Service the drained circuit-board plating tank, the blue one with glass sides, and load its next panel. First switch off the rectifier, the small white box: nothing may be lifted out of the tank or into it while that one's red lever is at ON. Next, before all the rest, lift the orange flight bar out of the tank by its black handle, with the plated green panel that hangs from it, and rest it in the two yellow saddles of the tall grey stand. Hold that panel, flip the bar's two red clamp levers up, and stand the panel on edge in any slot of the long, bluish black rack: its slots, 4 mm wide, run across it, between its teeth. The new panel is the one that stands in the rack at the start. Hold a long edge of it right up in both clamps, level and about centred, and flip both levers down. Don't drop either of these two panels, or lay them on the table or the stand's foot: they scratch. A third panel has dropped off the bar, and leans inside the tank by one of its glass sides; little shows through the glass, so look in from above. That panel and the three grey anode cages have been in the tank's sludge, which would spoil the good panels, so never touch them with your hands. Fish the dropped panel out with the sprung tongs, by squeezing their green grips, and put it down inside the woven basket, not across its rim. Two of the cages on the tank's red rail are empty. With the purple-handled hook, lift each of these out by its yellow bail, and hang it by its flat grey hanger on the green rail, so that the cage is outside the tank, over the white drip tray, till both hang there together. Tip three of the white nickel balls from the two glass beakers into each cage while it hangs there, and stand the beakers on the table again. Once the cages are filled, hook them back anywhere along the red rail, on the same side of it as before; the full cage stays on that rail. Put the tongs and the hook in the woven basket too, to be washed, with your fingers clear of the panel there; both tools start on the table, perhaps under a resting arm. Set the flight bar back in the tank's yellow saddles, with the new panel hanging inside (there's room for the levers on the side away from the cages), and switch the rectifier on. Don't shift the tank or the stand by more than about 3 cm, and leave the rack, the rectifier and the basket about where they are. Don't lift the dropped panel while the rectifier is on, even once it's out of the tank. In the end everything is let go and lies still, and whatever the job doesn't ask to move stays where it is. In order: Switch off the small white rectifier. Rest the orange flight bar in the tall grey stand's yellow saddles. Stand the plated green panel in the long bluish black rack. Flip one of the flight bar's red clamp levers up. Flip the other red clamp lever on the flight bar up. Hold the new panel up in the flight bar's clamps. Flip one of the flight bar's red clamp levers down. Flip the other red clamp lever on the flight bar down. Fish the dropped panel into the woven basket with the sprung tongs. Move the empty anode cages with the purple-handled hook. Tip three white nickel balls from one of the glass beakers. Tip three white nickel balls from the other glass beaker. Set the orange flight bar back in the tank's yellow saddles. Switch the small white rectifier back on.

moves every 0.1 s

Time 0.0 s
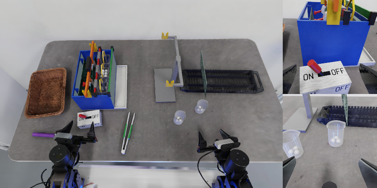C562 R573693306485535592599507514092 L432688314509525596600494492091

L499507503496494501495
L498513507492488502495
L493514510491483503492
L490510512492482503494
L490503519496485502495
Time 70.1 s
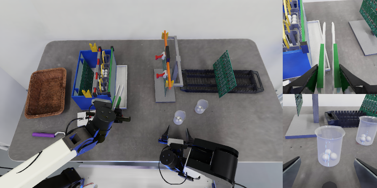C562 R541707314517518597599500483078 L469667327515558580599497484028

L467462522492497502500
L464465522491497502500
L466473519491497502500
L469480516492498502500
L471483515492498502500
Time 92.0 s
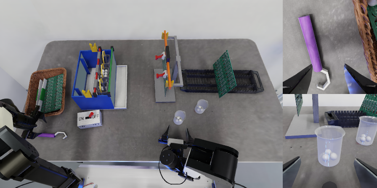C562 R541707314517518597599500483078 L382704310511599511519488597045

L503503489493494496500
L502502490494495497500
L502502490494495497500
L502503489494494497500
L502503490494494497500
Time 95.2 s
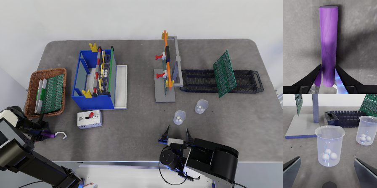C562 R541707314517518597599500483078 L384717305518598500505499600018

L501501500501500500483
L501501501501500500483
hold
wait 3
L500484500
L501468500
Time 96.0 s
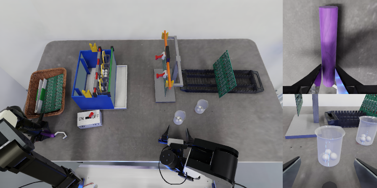C562 R541707314517518597599500483078 L384716305518598500505499600018

L505453504502502502490
L510448506504505504490
L517451511507508508490
L521456515509510510490
L522462518510511512490
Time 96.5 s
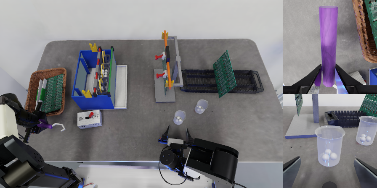C562 R541707314517518597599500483078 L390694310510599510515489598018

L521466518511511513490
L520468518511511513490
L519470518512511513490
L518471519512511514490
L518471520513510514490
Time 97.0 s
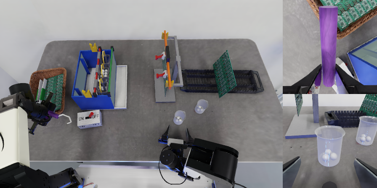C562 R541707314517518597599500483078 L402680318495596528537476590018

L518472520513510514490
L519471520513510514490
L519471520513510514490
L518470521514510514490
L518469522515510514490
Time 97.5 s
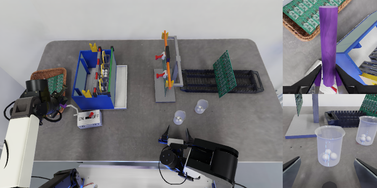C562 R541707314517518597599500483078 L413668327485587548559469575018

L518468522515510514490
L519467521515511514490
L519466521515511514490
L520463522516511514490
L521463522516510514490
